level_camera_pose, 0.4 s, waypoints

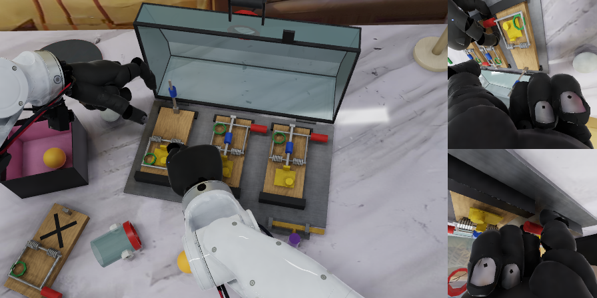R -89 676 318, -25 94 22, -20 17 -97, 29, tips -57 -110 191, -45 -148 201, -50 -116 104, -25 -109 113, -14 -107 107. L -171 581 401, 69 68 -26, 3 32 95, 72, tips -44 94 214, -29 179 219, -23 116 122, -2 109 119, 11 106 111. Camera 698, -3 88 48, 100 4 0
R478669330475594522480517403029t500500500i500500500m500500500r500500500l500500500 L457645350569568474503532595072t500500500i500500500m500500500r500500500l500500500

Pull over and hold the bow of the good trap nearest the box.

R478669330475594522480517403027 L457649350570567474502534594074
